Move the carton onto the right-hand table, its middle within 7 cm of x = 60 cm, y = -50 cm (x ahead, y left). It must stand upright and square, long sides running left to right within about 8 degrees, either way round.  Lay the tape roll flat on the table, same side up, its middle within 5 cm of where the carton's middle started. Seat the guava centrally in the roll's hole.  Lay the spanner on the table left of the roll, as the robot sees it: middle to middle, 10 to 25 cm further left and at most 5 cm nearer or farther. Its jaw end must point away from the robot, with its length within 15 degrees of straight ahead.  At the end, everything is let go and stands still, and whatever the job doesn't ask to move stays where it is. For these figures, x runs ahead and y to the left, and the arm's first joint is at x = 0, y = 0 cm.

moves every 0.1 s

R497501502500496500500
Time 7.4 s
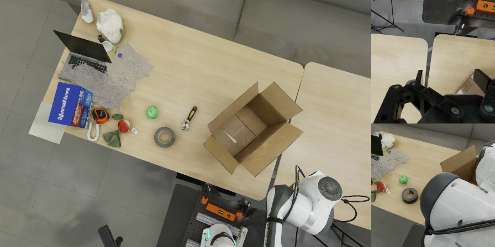C584 R611753201508597477403513519088e542654120

R493501504501493501500
R486503507502485501500
R481504510502479502500
R476505511504474502500
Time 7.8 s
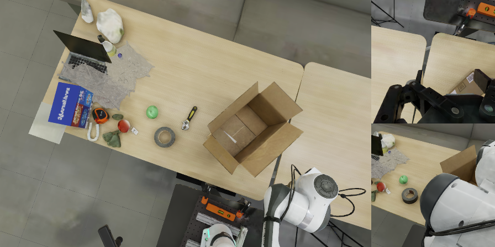C584 R609754203509597478401511506088e542654120

R473505511504472502500
R471505510505471503500
R470505510505470503500
R470505510506470503500
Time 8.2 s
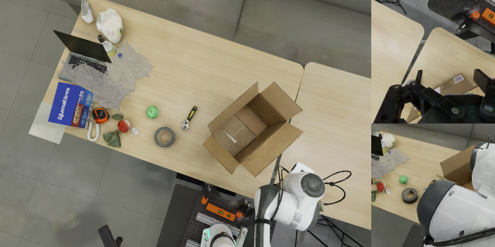C584 R602755208512598483403508479088e542655117

R470506510506470503500
R470506510506470503500
R469506510506470504500
R469505510506470504500
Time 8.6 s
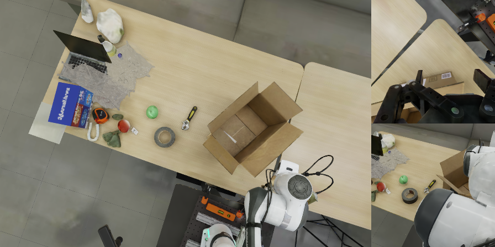C584 R594757212514598489412507452088e541655113

R470505510506471504500
R471505510506471504500
R471506510506471505500
R471506510506470505500
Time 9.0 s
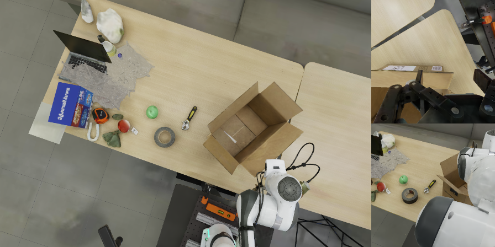C584 R586758216513599496429506430088e543656110

R471506510506470505500
R471506510506470505500
R470505510506471505500
R471505510506471505500
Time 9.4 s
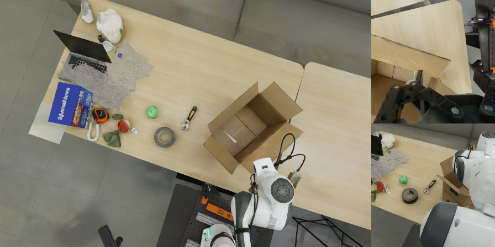C584 R579760220509600502452506413088e545656108

R473505509506473504500
R478504507505478504500
R481503505505482504500
R484502504504485504500
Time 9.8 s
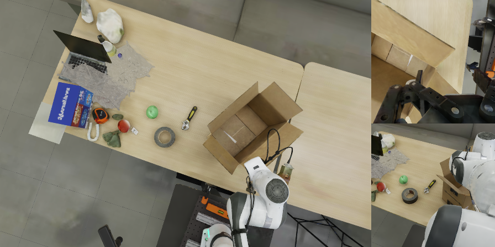C584 R573761222506600505471507405088e547657108

R486502504504486503500
R486502504504487503500
R488502503504489503500
R488502503504490503500
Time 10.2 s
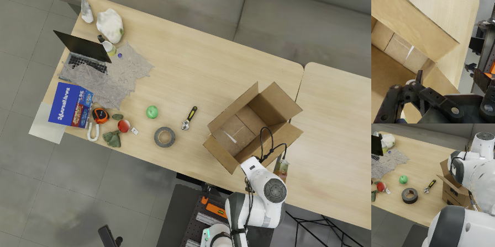C584 R570761224505600507481508402088e549657108

R488502503504490503500
R489502502504491503500
R491502501503494503500
R494502500503496503500
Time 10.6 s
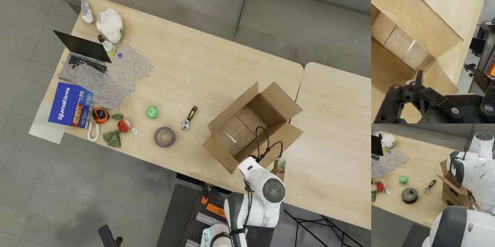C584 R568761225503600508488508401088e549657108

R495501499503497503500
R496501499503498502500
R496501499503498502500
R496501499503498502500
R496501499503498502500
R496501499503498502500
R496501499503498502500
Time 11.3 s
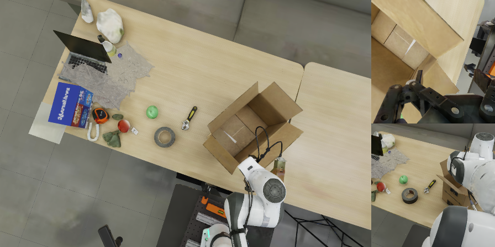C584 R568761225503600508488508401088e550657108

R496501499503498502500
R496501499502498502500
R497500498
R498499499
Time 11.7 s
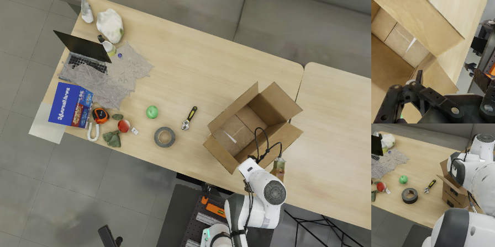C584 R568762225501600510490510401088e550657107

hold
hold
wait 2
R499509503
R498517505
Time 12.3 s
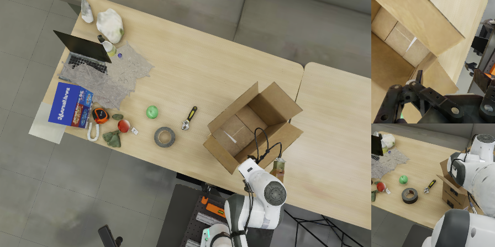C584 R567762225501599511490511401088e550657107

R498532508
R499543510499501500500
R500536509
R501537509
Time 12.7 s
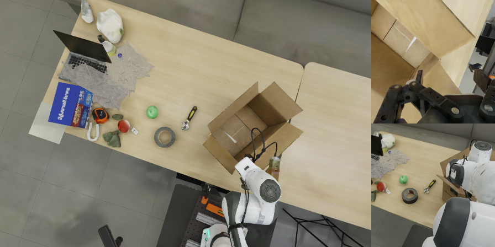C584 R566771226500599511490511401088e551656113

R502535509
R502538509
R502540508
R502532506
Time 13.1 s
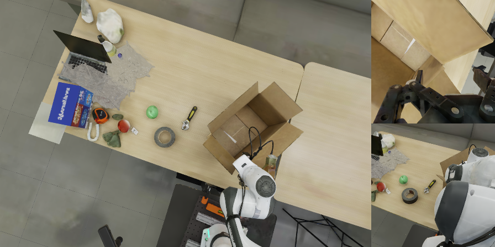C584 R566781228500599512489511401088e551654121

R503529505
R503525505
R502523505
R502521504
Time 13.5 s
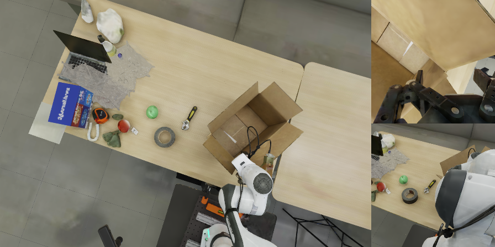C584 R566787229500599511489511401088e551654128

R502516503
R502514503
R502513503
R501514503
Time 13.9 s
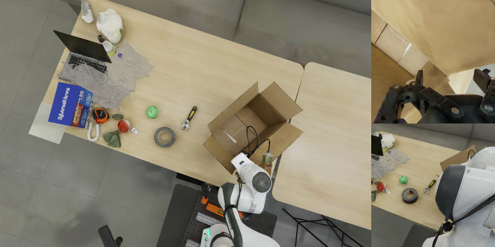C584 R567790229501599511489511401088e550654132

R501515503
R501515502
R501513502
R501510502
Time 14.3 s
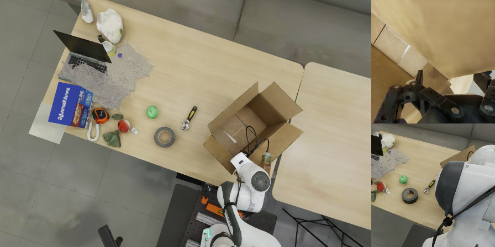C584 R567793230501599511489511401088e550654135

R501507502
R501505502
R501504502
R501504502
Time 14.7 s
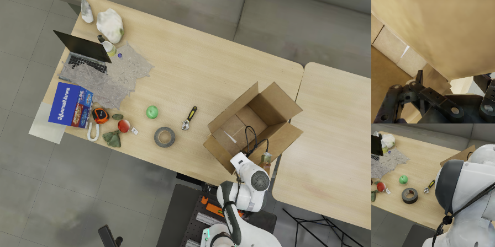C584 R566794230501599511489511401088e550654136

R502503502
R502501502
R502500503
R501499503
R501499503
R501499503
R501499503
R501499503
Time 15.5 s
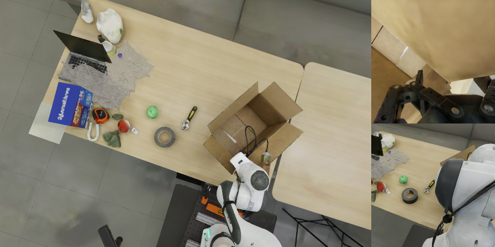C584 R567795230501599510489510401088e550654137

R501499503
hold
hold
hold
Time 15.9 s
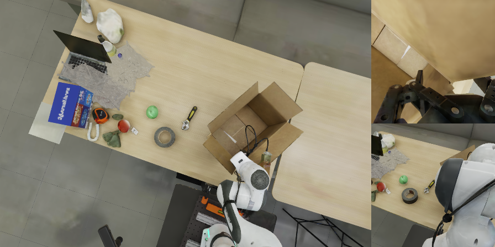C584 R567795230501599511489511401088e550654137

hold
hold
hold
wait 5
R499499498500500500460
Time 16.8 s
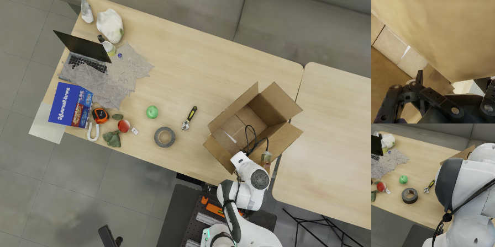C584 R567795231501599510489510401087e550654138

R499499498500500500460
R499499498500500500460
R499499498500500500460
R499499498500500500460
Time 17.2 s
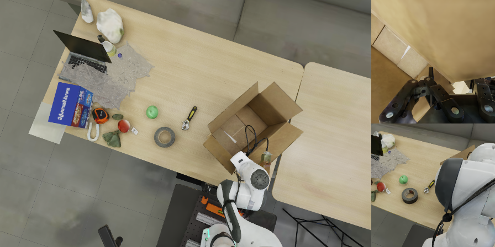C584 R567795231501599510489510401049e550654138

R499499498500500500460
R499499498500500500460
R499499499500500500466
R500499499500500500477
